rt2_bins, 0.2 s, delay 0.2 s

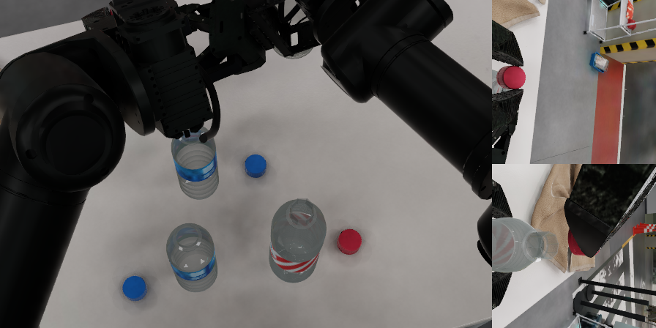R 631 15 122, 22 85 -47, 97 -25 0, 59. L 626 21 241, 78 10 -62, 12 -99 -1, 30. Camera 154 7 824, 40 -11 -91, -26 -96 0

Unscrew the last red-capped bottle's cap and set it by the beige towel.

0 128 128 128 128 128 128 116 125 141 118 128 127 119 205
